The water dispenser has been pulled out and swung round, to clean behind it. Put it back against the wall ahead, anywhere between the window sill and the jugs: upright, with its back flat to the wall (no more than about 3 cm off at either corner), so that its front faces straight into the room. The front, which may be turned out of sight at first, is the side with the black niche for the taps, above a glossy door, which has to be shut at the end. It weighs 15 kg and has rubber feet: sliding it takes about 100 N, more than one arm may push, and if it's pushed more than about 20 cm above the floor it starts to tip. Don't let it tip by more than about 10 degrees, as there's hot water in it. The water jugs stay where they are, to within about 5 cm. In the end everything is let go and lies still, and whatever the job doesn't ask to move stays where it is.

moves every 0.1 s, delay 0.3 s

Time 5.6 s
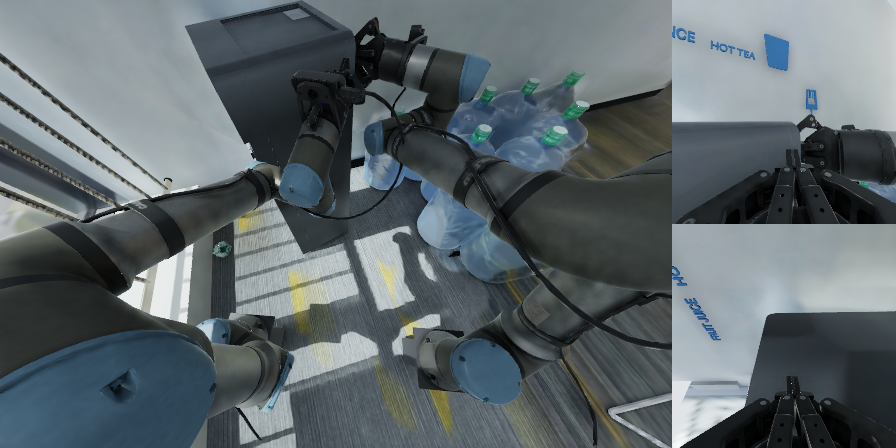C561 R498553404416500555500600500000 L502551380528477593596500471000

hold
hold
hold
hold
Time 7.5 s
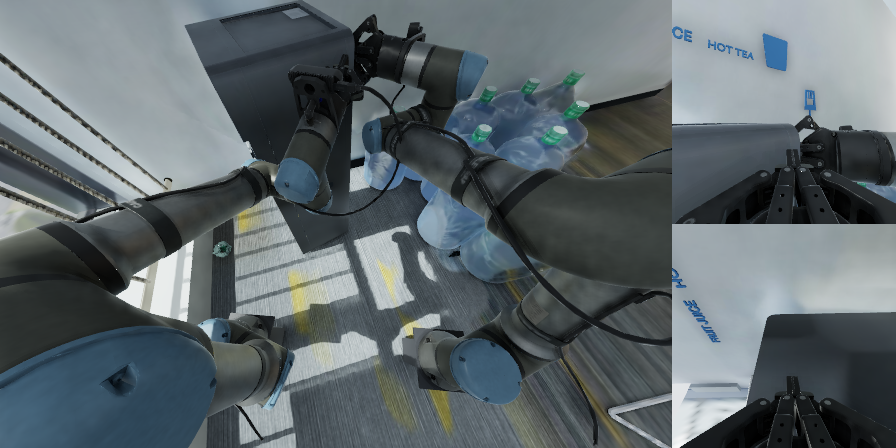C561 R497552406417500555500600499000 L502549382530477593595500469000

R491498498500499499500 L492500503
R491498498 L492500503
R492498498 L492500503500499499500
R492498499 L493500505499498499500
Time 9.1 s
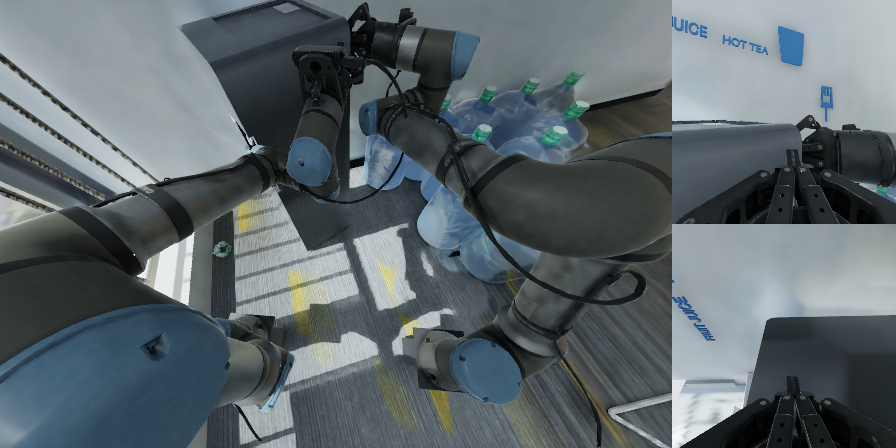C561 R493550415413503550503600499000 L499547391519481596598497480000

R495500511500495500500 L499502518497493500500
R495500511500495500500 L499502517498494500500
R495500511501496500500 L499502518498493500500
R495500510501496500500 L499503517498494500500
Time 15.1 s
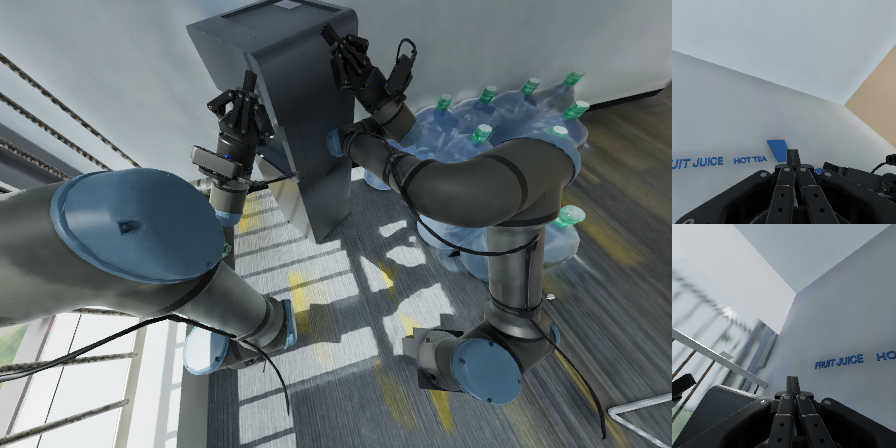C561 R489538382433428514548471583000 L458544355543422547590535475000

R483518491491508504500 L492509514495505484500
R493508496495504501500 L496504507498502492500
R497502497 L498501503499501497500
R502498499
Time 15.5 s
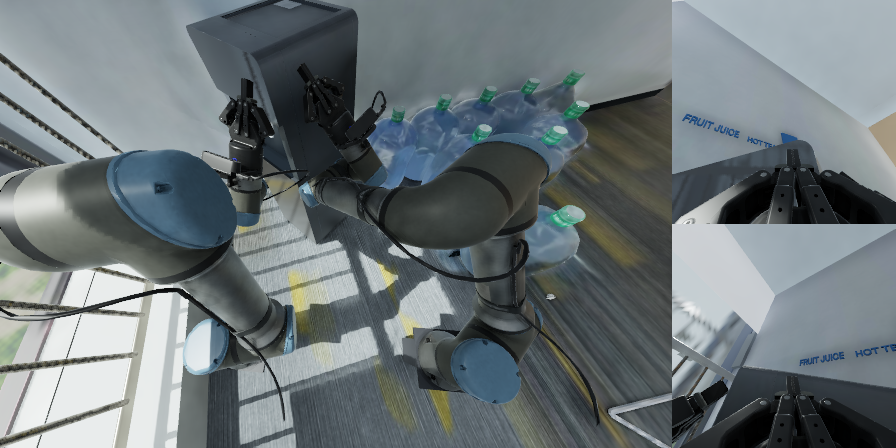C561 R477549374444423531565483574000 L451549363525418551593505463000

R502498500
R502498500
R501498500
hold
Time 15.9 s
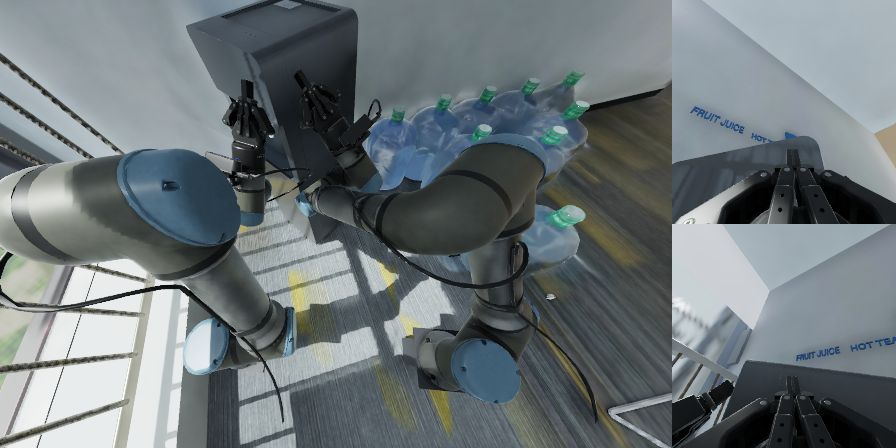C561 R475551373445424535567486573000 L451550364522417552592500462000

hold
R500500501 L501500501
R499500501 L502500501
L502500502
R498501502 L501501502
R497501502 L501501503
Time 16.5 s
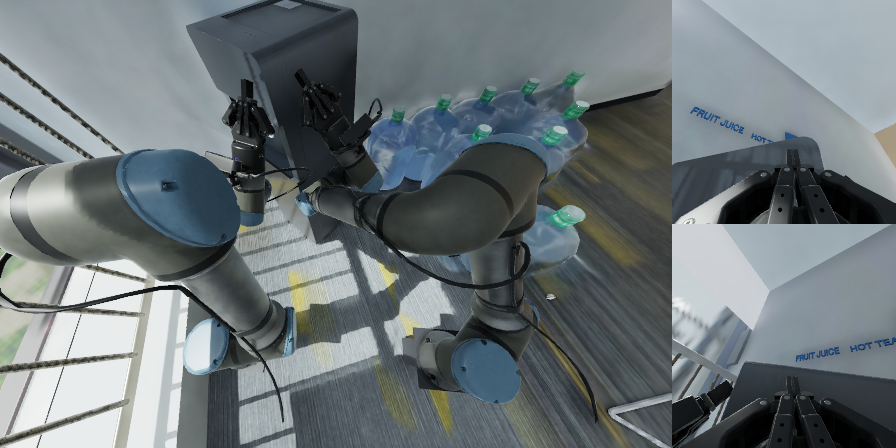C561 R476550373446423535567486573000 L451550364522417552592500462000

R497501502 L502501502
R497501502 L502500502
R497501502 L502501502
R497501502 L501501502
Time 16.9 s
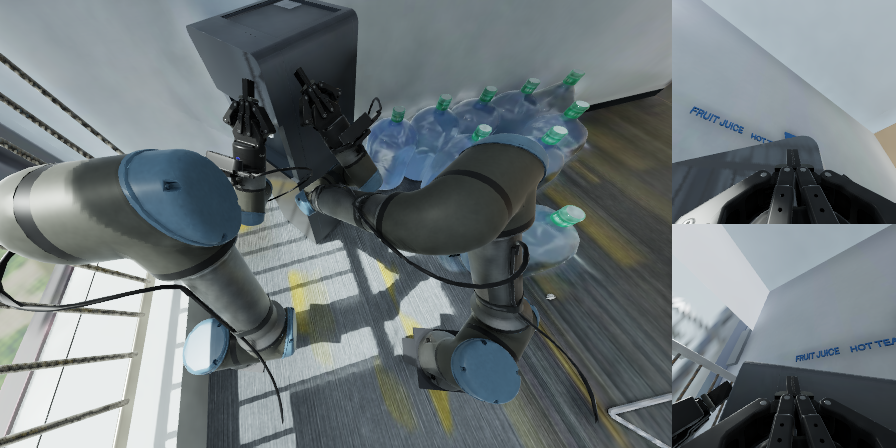C561 R476550373446423534567486573000 L451550365522417552592500462000

R497502502 L502501503
R497502502 L502500503
R497502502 L502500503
R497501501 L501501502
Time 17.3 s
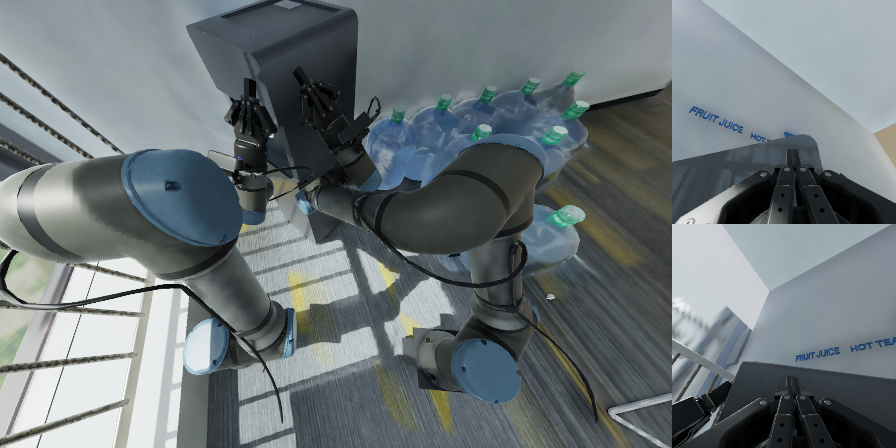C561 R475550374446423534567486573000 L452550365522417552592500462000

R497501502 L501501502
R497501502 L501501502
R497501502 L502500502
R500500500 L500500500
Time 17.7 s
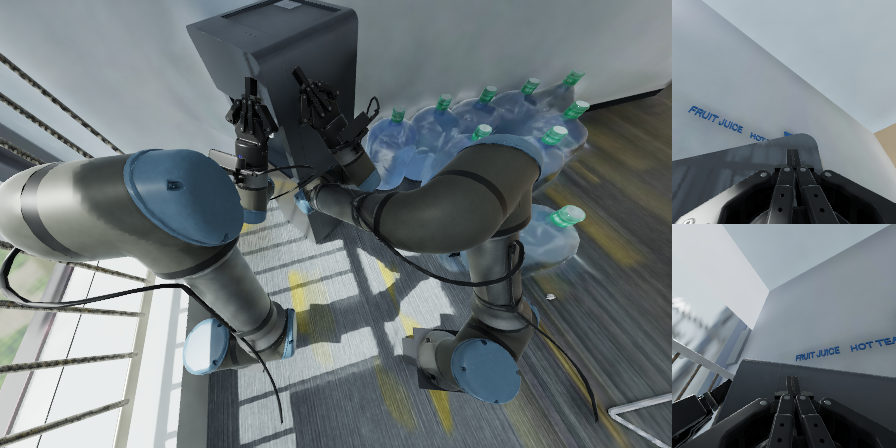C561 R474550374446423535567486573000 L453550366522417552592500462000

hold
L499500499
L499500499
hold
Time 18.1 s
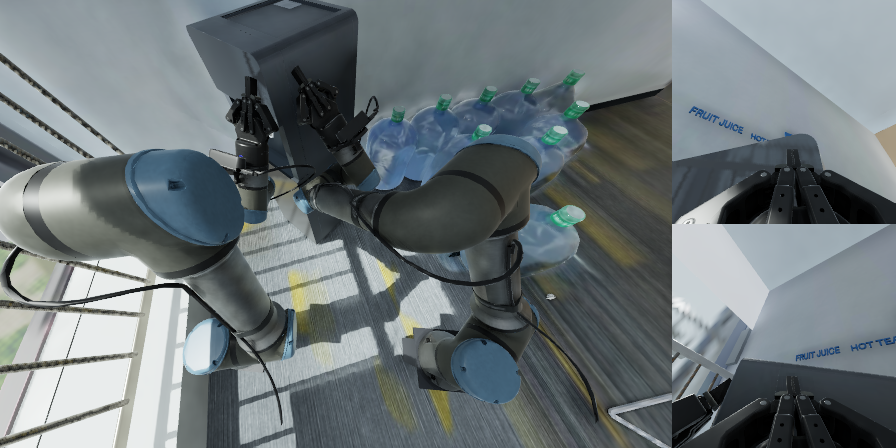C561 R474550375446423535567486573000 L453550366521417552592500462000

hold
R499500501
R498500502
R498500502
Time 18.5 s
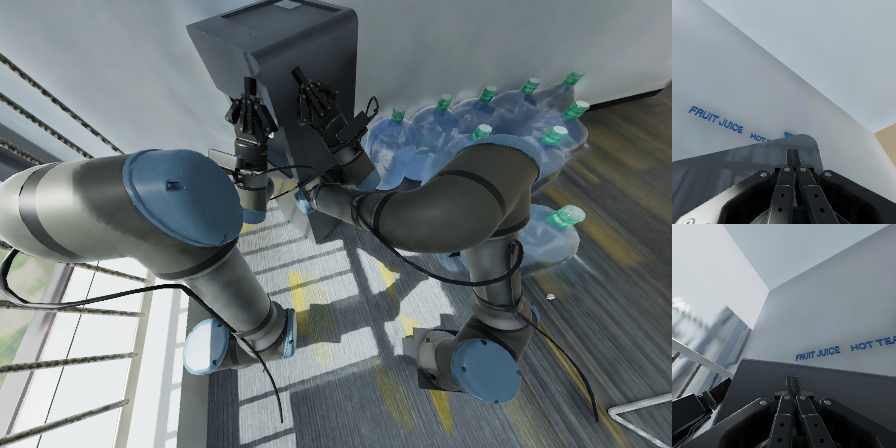C561 R474550375446424535567486573000 L452550366522417552592500462000

R497501502
R500500500
hold
R501501499
hold
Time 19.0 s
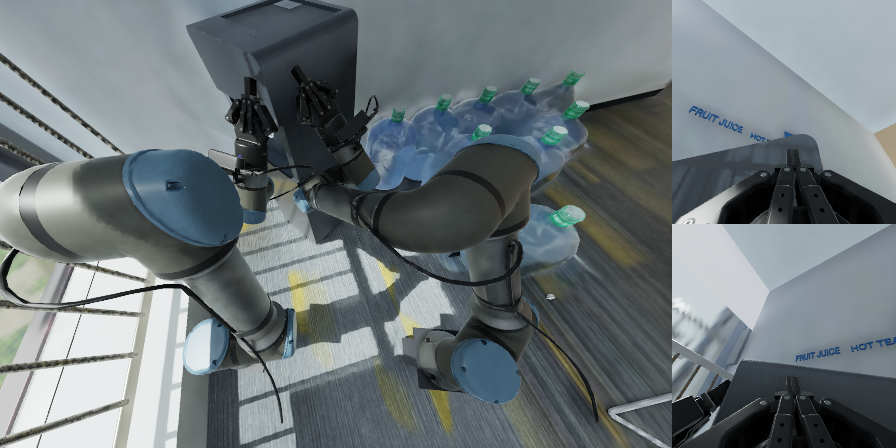C561 R474549375446423534567485573000 L452550366522417552592500462000

hold
hold
hold
R499500501
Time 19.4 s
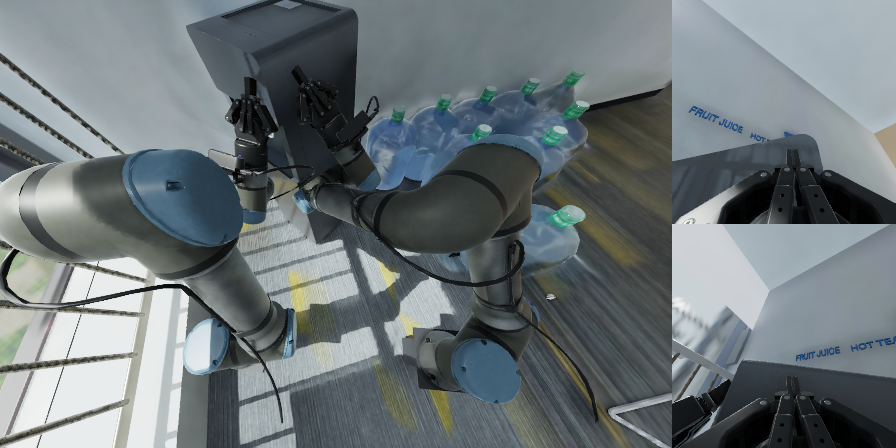C561 R474550375446424535567486573000 L452550366522417552592500462000

R498500502
R498499502 L500500501
R497501503 L499500501
R497501503 L499499502
R496501503 L498499502
R496501504 L499499503
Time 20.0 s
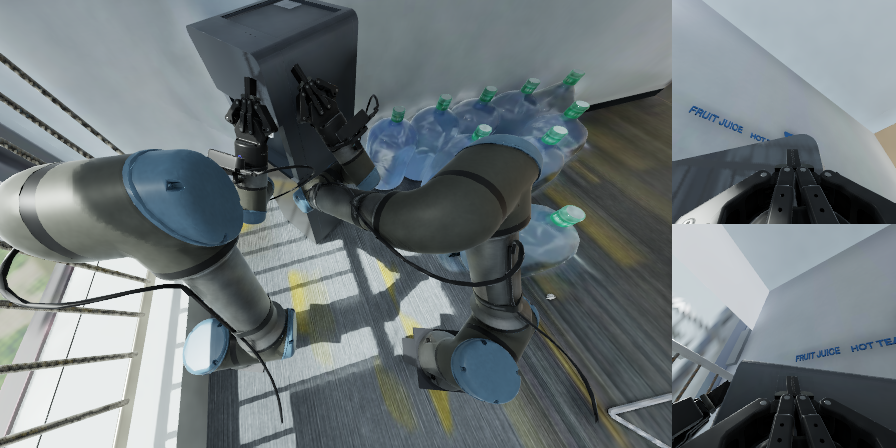C561 R474549375446423534567485573000 L452550366522417552592500462000

R495502504 L499499504
R495502505 L500499505
R496502506 L500498504
R497501506 L501499505
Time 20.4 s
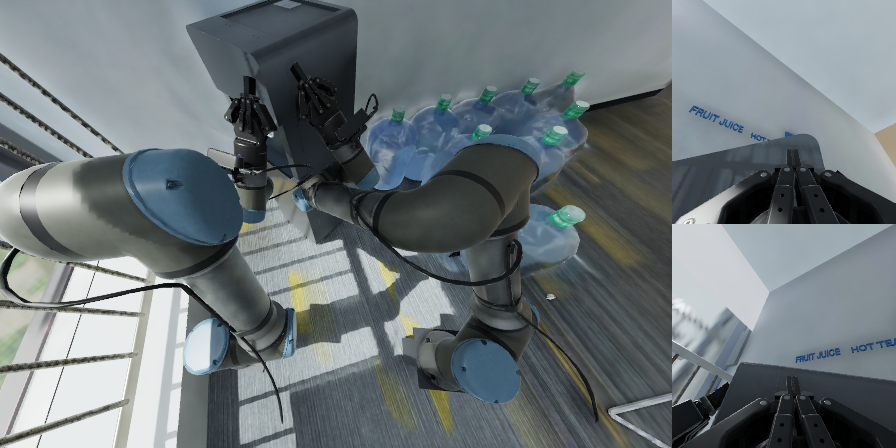C561 R474548375446423534567485573000 L452549366522417552592500462000

R497501507 L501498505499500500500
R497501507498500499500 L501498506
R497502507 L501498506
R498502506 L502499506
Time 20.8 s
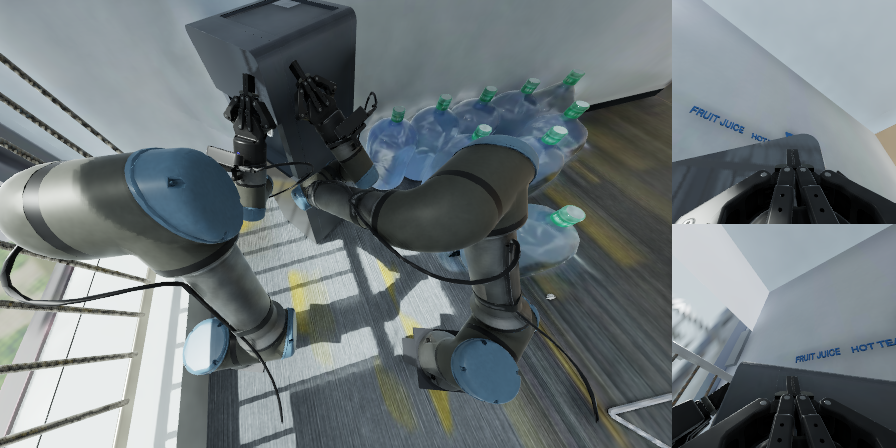C561 R473548376446423534567485573000 L451549368521417552593500462000

R498502506 L502499505498500500500
R497502507 L501499506
R497501507 L501499506
R499501507497499499500 L504499506
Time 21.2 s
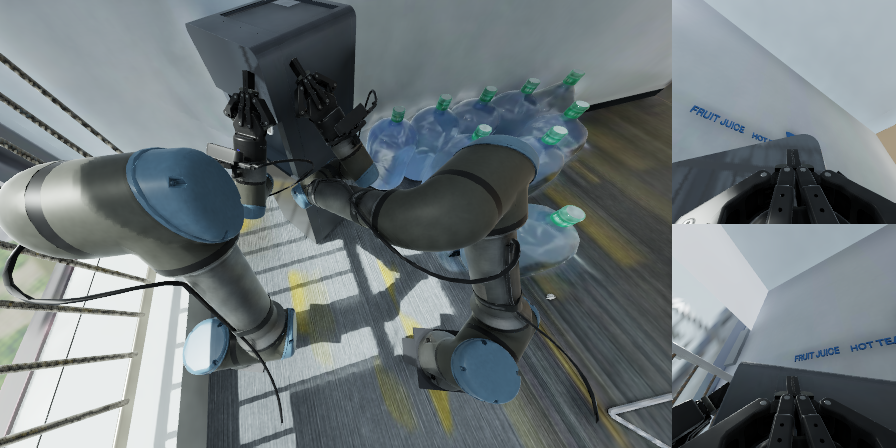C561 R473547378446423535567486573000 L451548369521417552593500462000

R502502507496499499500 L507499505
R506502509495497500500 L511499506498500500500
R508502509495497500500 L513499506497500501500
R512501511494495500500 L518499507496500501500
